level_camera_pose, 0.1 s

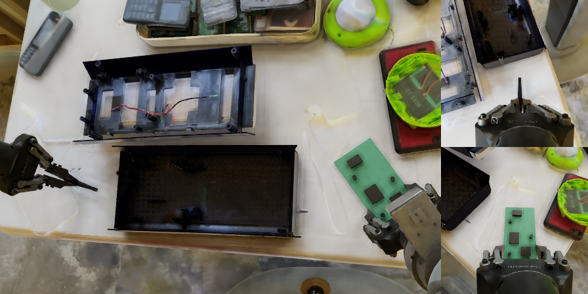R -16 843 111, -27 86 43, 84 0 54, 57. L -503 825 158, 32 94 -12, -34 0 -94, 7. Camera 853, -29 93 22, 96 29 0
R496711278473586543584500554057 L374706289532594488466500406007

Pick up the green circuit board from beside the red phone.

R496711278473586543584500554055 L374708290532594489466501406000
